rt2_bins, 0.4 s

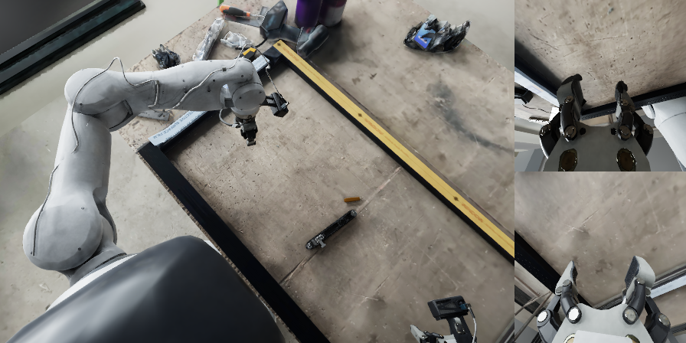R 420 -408 140, 21 32 -92, 83 -56 0, 90. L 447 289 111, -3 -5 -100, -40 -91 6, 56. Camera 207 -10 945, 21 22 -95, 73 -68 0

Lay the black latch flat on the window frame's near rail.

0 128 128 128 128 128 128 63 128 80 127 131 131 132 137
